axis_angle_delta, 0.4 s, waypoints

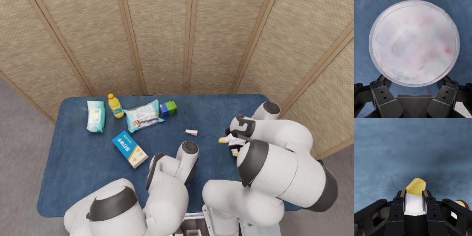R 324 -428 127, 1 0 -100, -100 3 -1, 23. L 148 -44 54, -15 14 -98, -57 -82 -3, 70. Camera -101 -17 1158, 49 -3 -87, -5 -100 1

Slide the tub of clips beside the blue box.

right position: 0.0 0.0 -0.1; gripper: 0.0
left position: 5.4 -3.7 -0.4; rotation: -0.66 -0.69 -0.31 9.0; gripper: 7.0
